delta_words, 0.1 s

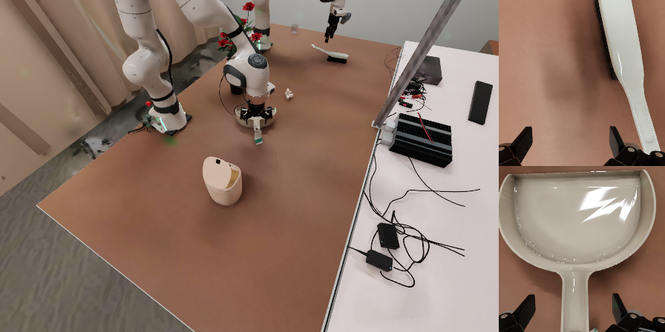R 17 699 803, 0 98 21, 100 0 0, 89. L 568 674 1669, 0 100 0, -59 0 -81, 89. Camera 770, -2 79 61, 100 3 0

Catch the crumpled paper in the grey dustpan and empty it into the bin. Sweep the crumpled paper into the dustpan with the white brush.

R right 1 down 6 away 6 tipaway 0 L left 15 up 22 near 31 ccw 5
